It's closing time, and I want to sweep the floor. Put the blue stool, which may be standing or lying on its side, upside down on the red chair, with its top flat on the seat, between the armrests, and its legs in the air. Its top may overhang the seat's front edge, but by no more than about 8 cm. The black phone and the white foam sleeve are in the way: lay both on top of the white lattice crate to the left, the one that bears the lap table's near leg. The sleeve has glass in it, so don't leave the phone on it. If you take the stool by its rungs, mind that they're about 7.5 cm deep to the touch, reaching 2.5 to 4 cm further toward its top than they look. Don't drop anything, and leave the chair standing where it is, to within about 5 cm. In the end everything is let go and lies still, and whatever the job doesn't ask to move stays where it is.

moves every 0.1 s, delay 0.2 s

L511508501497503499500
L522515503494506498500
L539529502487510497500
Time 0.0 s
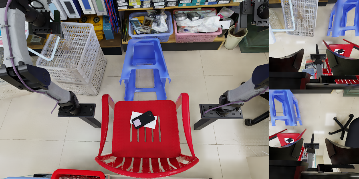C565 R615636381500587548600501498087 L396637389502588548600501495087

L550539501483512497500
L559550494477513498500
L563556487474514499500
L563557479474514501500
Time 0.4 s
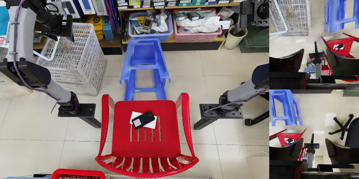C565 R615636381500587548600501498087 L409646389510593535598497481087

L562558473474513503500
L561556468477513506500
L560555466479513508500
L559555463483514509500
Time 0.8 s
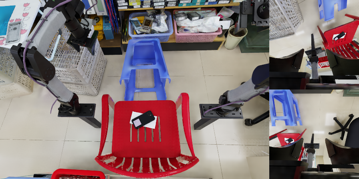C565 R615636381500587548600501498087 L430664382511599506592492462087

L557555461486514509500
L556554459490514509500
L556553458494513508500
L555553455498513507500
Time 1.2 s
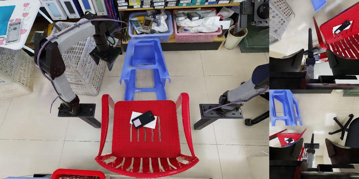C565 R615636381500587548600501498087 L450682370501599488583492445087

L554552453500513506500
L552552451503513503500
L550552450505512502500
L547551447506512499500
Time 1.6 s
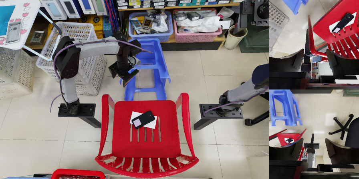C565 R615636381500587548600501498087 L469699354494599486570494428087

L546551446507511498500
L543551444507511496500
L541552442507510494500
L535551446506509493500
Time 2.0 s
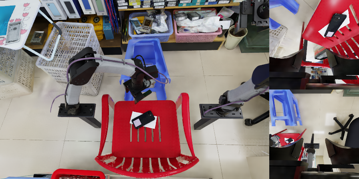C565 R615636381500587548600501498087 L486714334495600493555496416087

L530550450506507492500
L517547469504503495500
L508544485503499498500
L501530498502497500500
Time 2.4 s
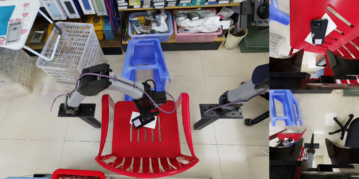C565 R615636381500587548600501498087 L497729315504600497541496409087

L497518503502497501500
L495509503502497502500
L493507503502498503500
L491506503502498504500
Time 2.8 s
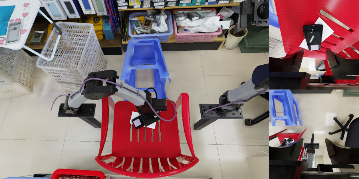C565 R615636381500587548600501498087 L499737312508600498540495409087

L490506502501498504500
L490506502501498504500
L491505501501499504500
L493504501500499503500
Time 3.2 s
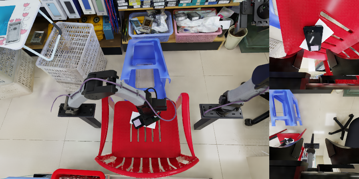C565 R615636381500587548600501498087 L500737312508600499541496409087

L495501500
L496500500
L497499500
L497500500
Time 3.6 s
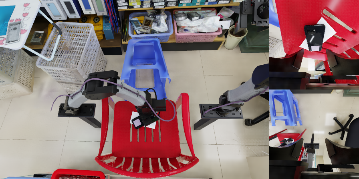C565 R615636381500587548600501498087 L498739312506600500542497409087

L497499500
hold
hold
hold
hold
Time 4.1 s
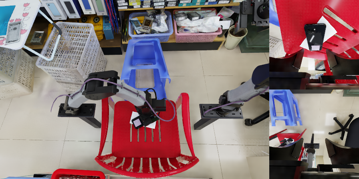C565 R615636381500587548600501498087 L498738312505600500542498409087

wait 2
L501505500
L501510500500500501500
L501516499
L502519499500500502500
L507512499
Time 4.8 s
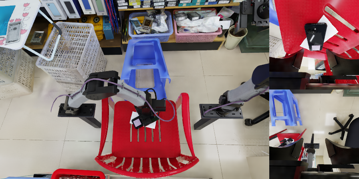C565 R615636381500587548600501498087 L497739313504600500542498409087

L512504499
L516497499500500495500
L517496499500500494500
L516496499500500495500
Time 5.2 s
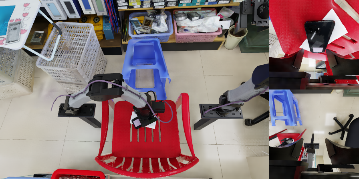C565 R615636381500587548600501498087 L493745313498600500543501409087

L514496499500500495500
L511497499500500496500
L506499499
L504499499
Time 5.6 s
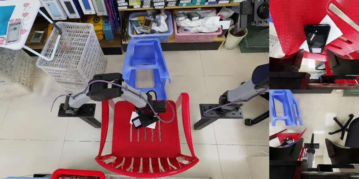C565 R615636381500587548600501498087 L496744313500600500543500410087

L503499499
L502499499
hold
hold
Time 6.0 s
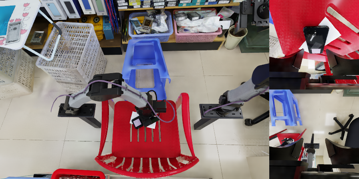C565 R615636381500587548600501498087 L497744313502600500543499410087

hold
L500503500
L500506500500500501500
L500506500
L499509500
L496512500500500503500
L495512500500500503500
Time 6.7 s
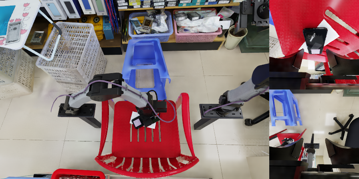C565 R615636381500587548600501498087 L498744313503600500543499410087

L495513500500500503500
L496513500500500503500
L496511500
L496512500500500503500
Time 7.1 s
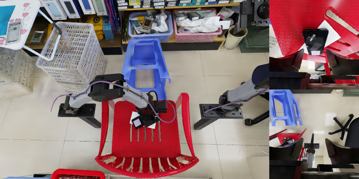C565 R615636381500587548600501498087 L498746313502600500543499410087

L496513499500500503500
L496512500500500503500
L494513500500500504500
L494513500500500504500
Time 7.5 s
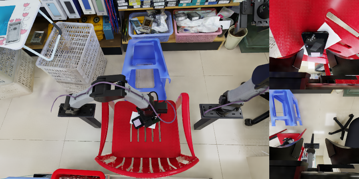C565 R615636381500587548600501498087 L499748312501600500543499410087

L494512500500500504500
L500500500500500500500
hold
hold
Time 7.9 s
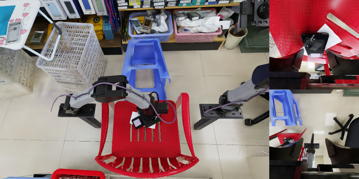C565 R615636381500587548600501498087 L499749312500600500543500410087

hold
L500498500
L500496500
L500496500
L500496500
L500496500
L500496500
L500496500
L500496500
L500496500
L499496500
L499497500
L499497500
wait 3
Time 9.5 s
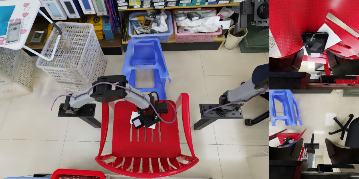C565 R615636381500587548600501498087 L499748312500600500543500410087

hold
hold
L500500500500500500460
L500500500500500500460
L500500500500500500460
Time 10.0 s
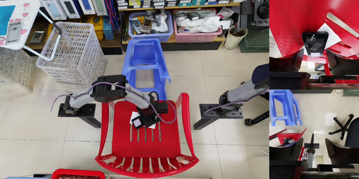C565 R615636381500587548600501498087 L499748312500600500543500410079

L500500500500500500460
L500500500500500500460
L500500500500500500460
hold
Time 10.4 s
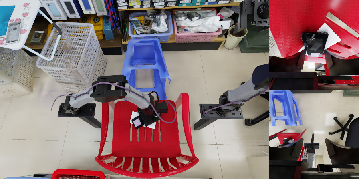C565 R615636381500587548600501498087 L499748312500600500543500410071

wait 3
L500487500
L500475500
L497460513500500502490
L492449525500500504490
L482451549499500508490
L474456568498501511490
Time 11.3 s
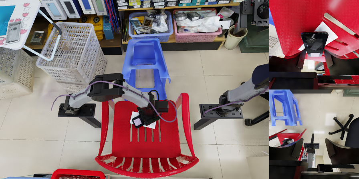C565 R615636381500587548600501498087 L500743312502600500543499410071

L468461579496503512490
L463463579495506512490
L460462574494510510490
L459461571494512508490
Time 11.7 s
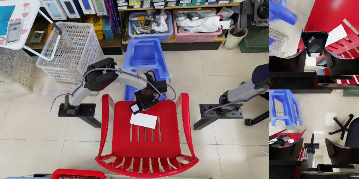C565 R615636381500587548600501498087 L495730335496600499549501413071

L456460569494514506490
L454460569494514504490
L451461568494515503490
L449461567494516502490
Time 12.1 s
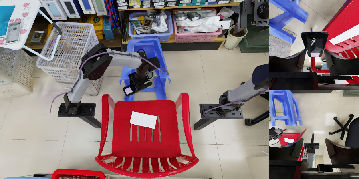C565 R615636381500587548600501498087 L486723357491599496547500412071

L446462565495517500490
L443463563496518500490
L439464560497519500490
L438464559498520499490
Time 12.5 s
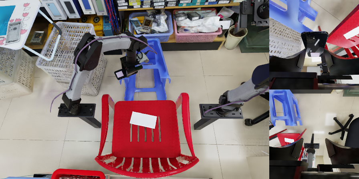C565 R615636381500587548600501498087 L473714382492599493541497409071

L435466556499520499490
L433467554500520499490
L429470550500521500490
L427472548500521501490
